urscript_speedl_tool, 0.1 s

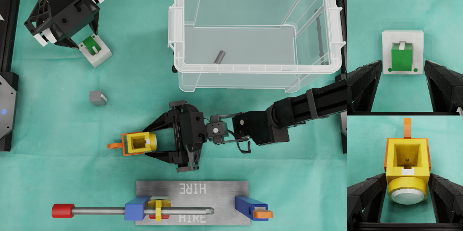R -55 657 64, -93 34 -11, -11 0 99, 42. L -201 595 288, 21 95 -23, -76 1 -65, 45. Camera 687, -1 98 19, 100 1 0

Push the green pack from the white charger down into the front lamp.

speedl(in_tool([0.000, 0.000, 0.000, 0.00, 0.00, 0.00]), a=5) # right
rq_move(136) # right
speedl(in_tool([-0.005, -0.001, 0.015, 0.00, 0.00, 0.00]), a=5) # left
rq_move(71) # left
